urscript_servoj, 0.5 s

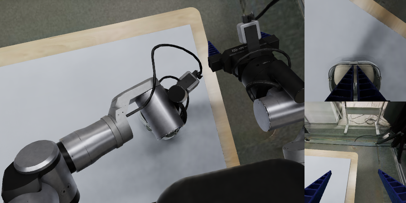R joints 2 -8 1 -120 -12 56 -94, 439 -222 227, 81 11 -58, 12 -99 -2, 103. L joints -53 15 -70 -74 41 63 76, 321 -49 69, 13 -22 -97, -85 -53 0, 8. Camera 163 38 1125, 18 -4 -98, -22 -98 0
servoj([0.0319, -0.1370, 0.0110, -2.0942, -0.2166, 0.9811, -1.6361]) # right
rq_move(0) # right
servoj([-0.9172, 0.2652, -1.2273, -1.2859, 0.7224, 1.1035, 1.3219]) # left
rq_move(235) # left

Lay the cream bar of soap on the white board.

servoj([-0.9012, 0.3860, -1.2176, -1.5107, 0.7232, 1.1893, 1.2580]) # left
rq_move(52) # left
